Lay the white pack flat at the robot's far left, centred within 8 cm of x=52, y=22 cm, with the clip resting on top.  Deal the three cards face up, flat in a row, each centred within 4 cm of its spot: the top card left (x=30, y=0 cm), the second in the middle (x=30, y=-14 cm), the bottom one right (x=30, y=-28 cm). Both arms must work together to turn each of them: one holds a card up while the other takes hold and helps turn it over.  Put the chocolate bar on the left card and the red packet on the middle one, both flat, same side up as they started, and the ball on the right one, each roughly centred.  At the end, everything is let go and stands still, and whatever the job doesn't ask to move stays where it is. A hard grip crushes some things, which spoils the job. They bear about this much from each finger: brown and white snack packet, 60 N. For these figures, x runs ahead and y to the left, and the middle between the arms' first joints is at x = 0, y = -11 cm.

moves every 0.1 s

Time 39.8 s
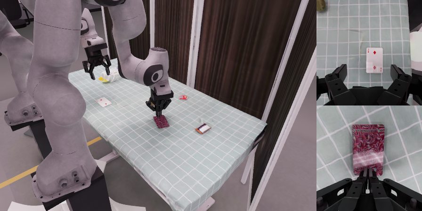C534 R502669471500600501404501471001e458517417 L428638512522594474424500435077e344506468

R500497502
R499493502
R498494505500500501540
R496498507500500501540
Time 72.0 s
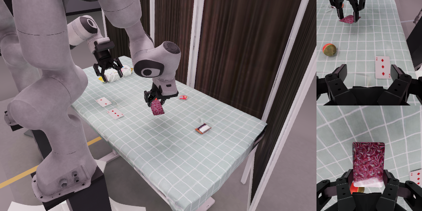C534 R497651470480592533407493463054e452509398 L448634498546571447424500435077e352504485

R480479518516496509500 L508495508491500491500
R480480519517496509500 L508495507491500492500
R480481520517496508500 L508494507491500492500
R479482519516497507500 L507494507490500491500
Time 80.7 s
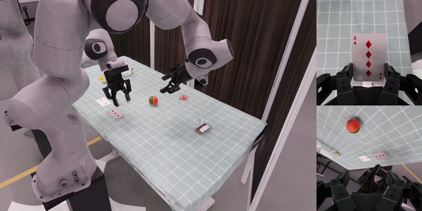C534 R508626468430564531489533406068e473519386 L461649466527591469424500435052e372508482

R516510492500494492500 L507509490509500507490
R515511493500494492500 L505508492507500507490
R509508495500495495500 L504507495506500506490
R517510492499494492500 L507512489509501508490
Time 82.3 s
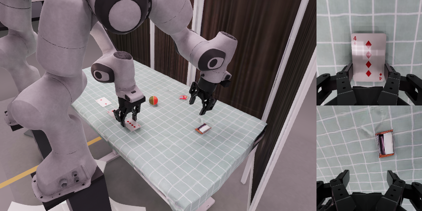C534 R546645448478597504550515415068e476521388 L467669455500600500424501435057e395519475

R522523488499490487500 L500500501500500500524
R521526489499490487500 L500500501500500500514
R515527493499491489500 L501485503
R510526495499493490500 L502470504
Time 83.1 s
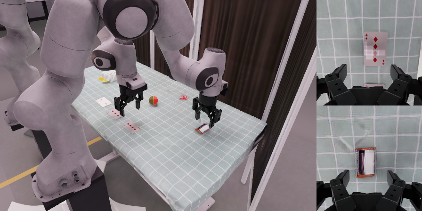C534 R554660443499600500565501424068e480524389 L470654459501600501424501435077e386514477

R501506501 L505482509
R501501501 L505489509
R500502501 L508486512
R499502500 L505489508
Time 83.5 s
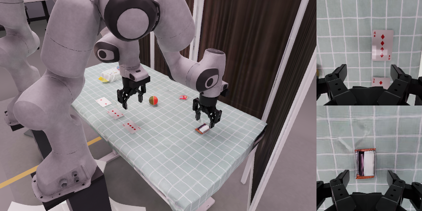C534 R555661444499600500565501424068e481525389 L473648463501600501424501435077e383512479

R499502500 L502493504
R499502500 L502494505
L504492507
L503493506
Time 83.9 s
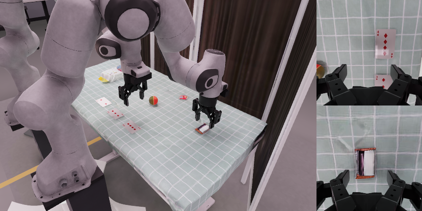C534 R554661444499600500565501424068e481525389 L474646465501600501424501435077e382511480

L502495504
L502495504
L502494505
L502495504
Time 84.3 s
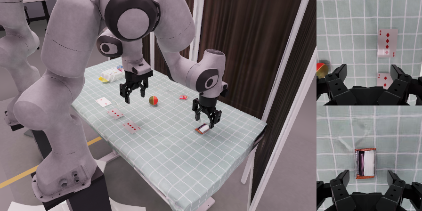C534 R554661444499600500565501424068e481525389 L475644466501600501424501435077e381511480

L500498502
hold
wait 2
L507501512500501501492
L514502523500500501492
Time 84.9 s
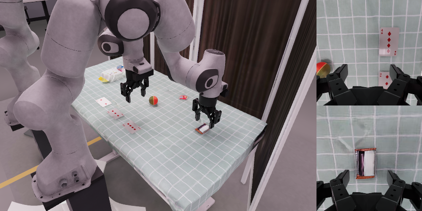C534 R554661444499600500565501424068e481525389 L477643470500600501424501435071e382512481

L520503529500500500494
L518504525
L517503522
L518503525
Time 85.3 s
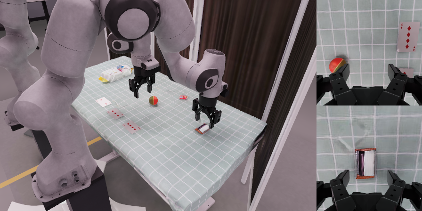C534 R554661444499600500565501424068e481525389 L485645481501600501424501436068e388514483

L518504526
L517504525
L516504523
L515504521
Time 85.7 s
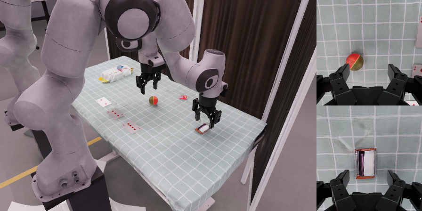C534 R554661444499600500565501424068e481525389 L492646492501600501424501436068e393518486

L511504514
L509505510
L507506509
L507506510
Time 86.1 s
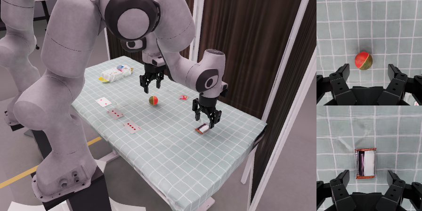C534 R554661444499600500565501424068e481525389 L495648496500600501423501436068e397520487

L505505508
L504503504
L503505502
L502507502
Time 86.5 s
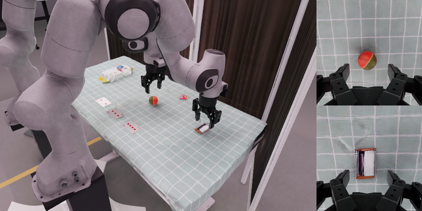C534 R554661444499600500565501424068e481525389 L496650498500600501423500436068e398521488

L502508502
L502506501
L502503501
hold
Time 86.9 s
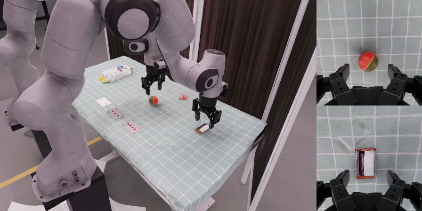C534 R554661444499600500565501424068e481525389 L497652499500600501423501436068e400523488

hold
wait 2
L499512502
L498522504
L498520503
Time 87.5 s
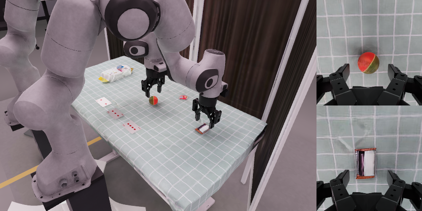C534 R554661444499600500565501424068e481525389 L496658500500600501423500436068e402525489

L500514501
L500509499
L500511499
L500511499
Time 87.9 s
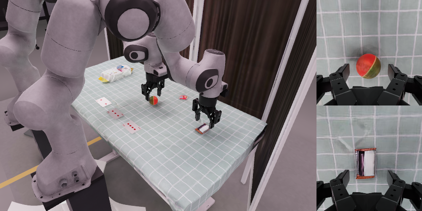C534 R554661444499600500565501424068e481525389 L496663500500600501423501436068e405527489

L501507499
L501507500
L501508499
L500507499
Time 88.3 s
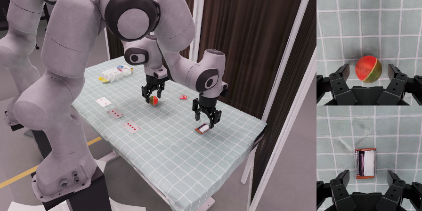C534 R554661444499600500565501424068e481525389 L496666500500600501423501436068e406529489

L500503499
L500503499
L500504499
L500503499500500500460
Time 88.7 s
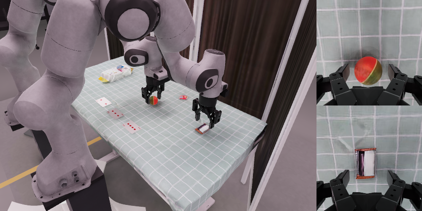C534 R554661444499600500565501424068e481525389 L496667500500600501423501436066e407529489

L501501499500500500460
L501499499500500500461
L500499499500500500471
L499500499500500500480
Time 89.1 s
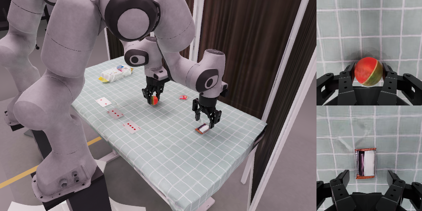C534 R554661444499600500565501424068e482525389 L496667500500600501423501436045e406529489

L500500499500500500480
L500500500500500500480
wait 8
R503508505500499500500 L499486498
R505516510500497500500 L498472497
R505519510 L493467489
R504515505 L489474483
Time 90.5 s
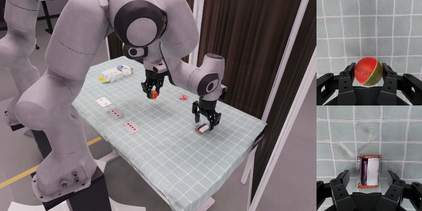C534 R555667447499600500567501426068e485529390 L495657497501600500423501436045e401524488

R503509500 L486489475
R502508500 L485493473
R501507501 L484497472
R501505501 L484499473
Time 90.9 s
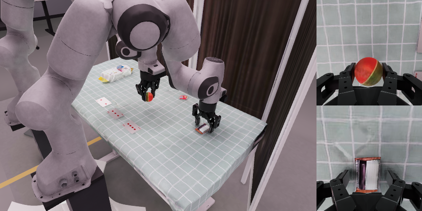C534 R556670447499600500567501426068e487531391 L489654485500600500423500436045e396520484

R501503501500499500460 L484502473
R501501501500499500460 L484502473
R502500500500500500460 L484501472
R499502503500500501466 L485501472
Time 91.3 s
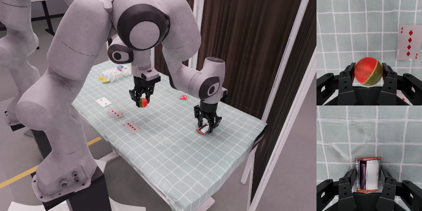C534 R557670445500600499567500426045e487531391 L483655473500600500423500436045e393517481

R496504505501500501475 L485501472
R495504505501500501480 L485501473
R496504505501500501480 L484502473
R496504504501499501480 L484502473
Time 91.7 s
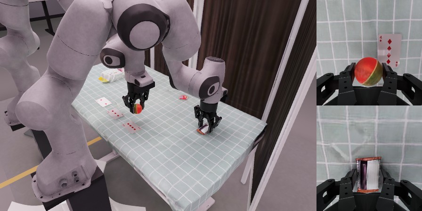C534 R557670446500600499567499426043e487531391 L476655461500600500423500436045e390516478

R496504504 L485507473
R496504504 L486510474
R496504504 L490515482
R496504504 L494518488
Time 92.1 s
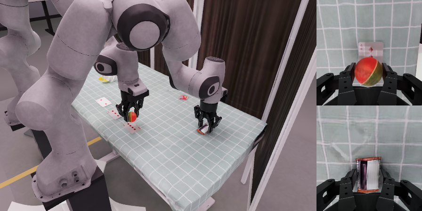C534 R557670446500600499567499426043e487531391 L471660452500600500423500436045e391517475

R496504504 L498517496
R496504504 L499514498
R496504504 L500509499
R496504504 L501508500
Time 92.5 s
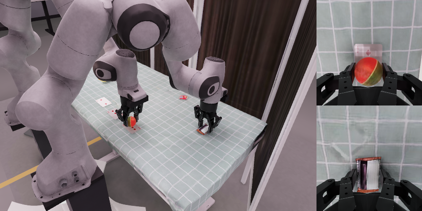C534 R557670446500600499567499426043e487531391 L470665451500600500423500436045e394519474

R496504504 L501506500
R496504504 L501505500
R496504504 L500503500
R496504504
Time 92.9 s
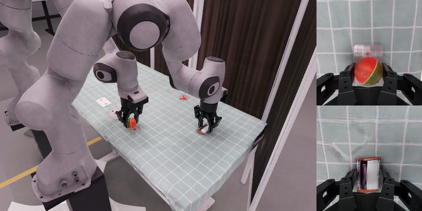C534 R557670446500600499567499426043e487531391 L470667451500600500423500436045e395520473

R496504504 L501501500500500500522
R496504504 L501500500500500500522
R496504504 L501500500500500500522
R496504504 L500500501500500500513
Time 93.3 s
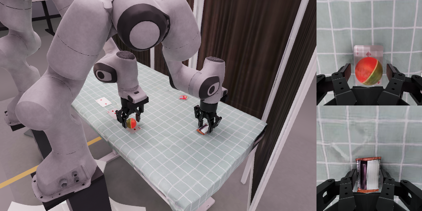C534 R557670446500600499567499426043e487531391 L471667451500600500423501436065e395520473

R496504504
R496504504
R496504504 L499485500
R496504504 L499470501
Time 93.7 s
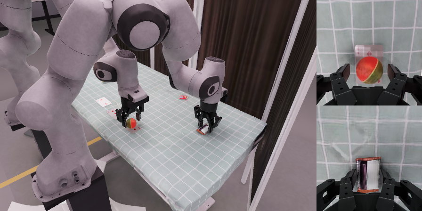C534 R557670446500600499567499426043e487531391 L471663451501600500423501436067e394519474

R496504504 L498471501
R496504504 L494477505500500501518
R496504504 L493485507500500501518
R496504504 L494480508500500500515
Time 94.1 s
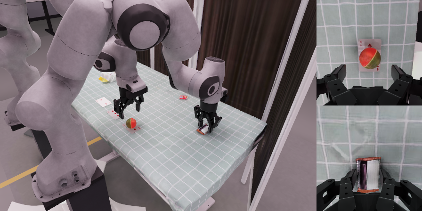C534 R557670446500600499567499426043e487531391 L470654453500600501424501436082e386514475

R496504504 L496484504500500500506
R496504504 L494492505
R496504504 L495495506
R496504504 L495492508
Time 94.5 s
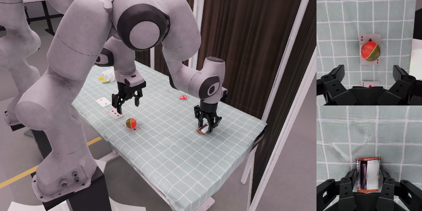C534 R557670446500600499567499426043e487531391 L468650455500600501424501436085e382512477

R496504504 L495492506
R496504504 L495495505
R496504504 L496496505
R496504504 L496495505
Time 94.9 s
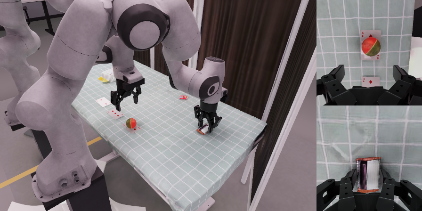C534 R557670446500600499567499426043e487531391 L467648457500600501424501436085e379510478

R496504504 L496494505
R496504504 L497496503
R496504504 L499498501
R496504504 L499500500
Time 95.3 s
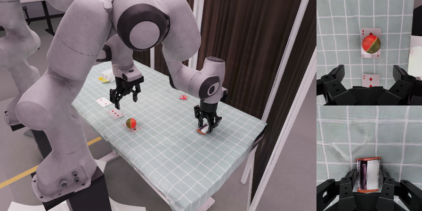C534 R557670446500600499567499426043e486530391 L466646458500600501424501436085e377509478

R496504504
R496504504
R496504504
R496504504
R496504504
R494489505501501501490 L492496511
R493474506 L485492523
R494477503 L488493519
R487482503499505501490 L488493518
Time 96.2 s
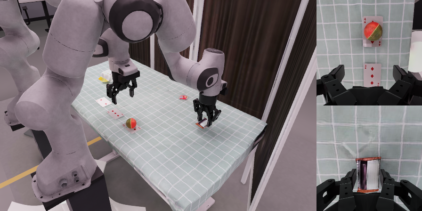C534 R555662447499600499565500424043e481526391 L461644465500600501424501436085e371507481

R476490509501510501490 L486494519
R472483513500511500490 L481490529
R470485513500511500490 L481488530
R469495513500511501490 L481490526
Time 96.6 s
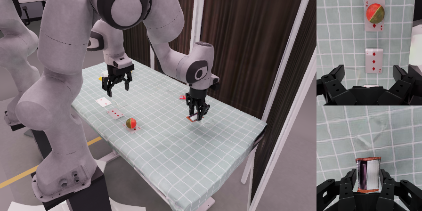C534 R543657453499600500552500415043e474520394 L454640476500600501424501436085e362505483

R468501513501510500490 L481492526
R469499513500510499490 L481491528
R467497514500510500490 L482490529
R468499514500510501490 L482490528
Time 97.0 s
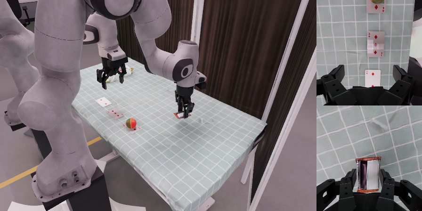C534 R530657458499600500539501408043e468517398 L447636488500600501424500435085e352504485

R469499514500511500490 L482490528
R469500513500511500490 L481491528
R468499514500510500490 L481491528
R468499513500510500490 L481490528
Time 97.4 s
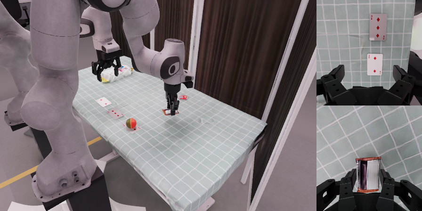C534 R517657464499600500523501403043e463514401 L439632499500600501424500435085e342504486

R469499513500511500490 L481490528
R468500514500511500490 L482490528
R469499514500510500490 L482491528
R469499514500510500490 L482491527
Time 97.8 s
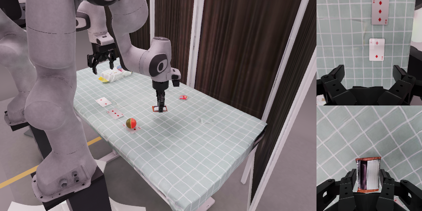C534 R503657470499600500507500400043e457512404 L432628511500600501424500435085e333505485

R469499513500511500490 L481491527
R468500514500511500490 L481490528
R468500514500510500490 L481490529
R469499514500510500490 L481490528
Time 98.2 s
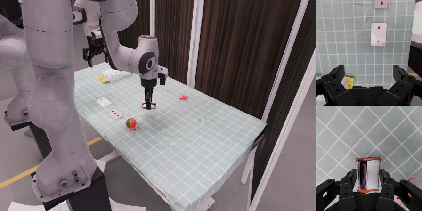C534 R490658476499600501491500400042e453511407 L424624523500600501424501435085e326507483

R469499513500511500490 L481491528
R469499513500511500490 L482490528
R468500513500510500490 L482490528
R468500514500510499490 L482490528
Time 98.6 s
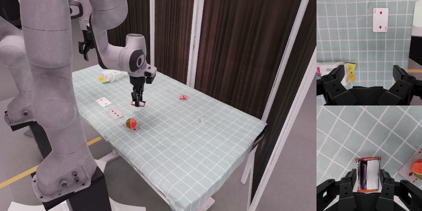C534 R477658482499600501475500403042e449510410 L416620534500600501424501435085e321509481

R469500514500511500490 L481490528e490504501
R469500513500510500490 L481491528e491503502
R470499513500510500490 L482490528
R468500514500511500490 L482490528
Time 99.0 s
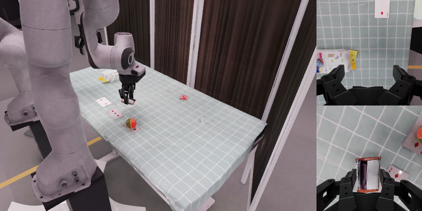C534 R463658488499600501460501408042e445510412 L409617546500600501424501435085e318510481

R468500514500510500490 L482490529
R470500514500510500490 L481491528
R470500515500511500490 L481491528
R470500515499510500490 L482491529
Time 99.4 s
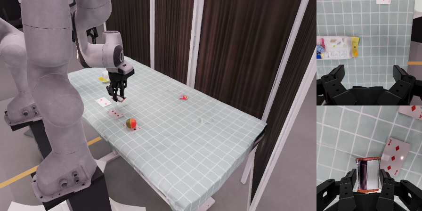C534 R450658494499600502446501416042e443511415 L401612558501600501424501435085e317510480

R469501514499510500490 L484491527
R470502515499511500490 L485492524
R470502514500511500490 L485493522
R471505514500510500490 L491496514
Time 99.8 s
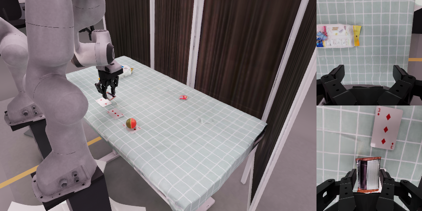C534 R436658499499600501433500426042e441513420 L395609567501600501424501435085e318510481

R473508513500510499490 L497500505
R479515511499509500490 L501501499
R485518509500508500490
R495517506500505500490
